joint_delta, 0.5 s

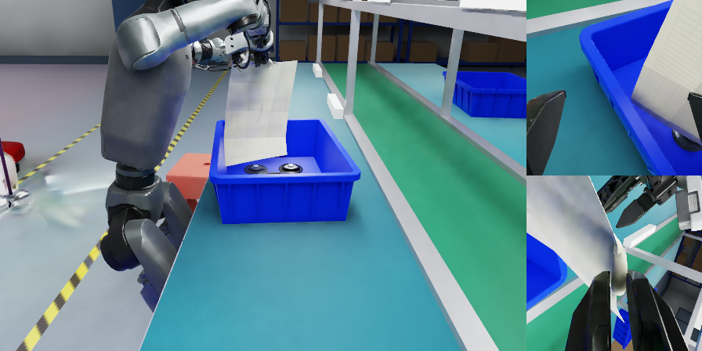R joints -133 -4 87 24 17 -6 25, 197 271 312, 3 81 -58, -9 58 81, 8. L joints 22 71 46 27 -46 17 -74, 205 401 214, 76 -38 -53, -39 -92 9, 80. Camera 281 -927 467, -7 92 -38, 100 7 0

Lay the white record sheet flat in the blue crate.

R504506516502499584479492 L500502494502487499506501
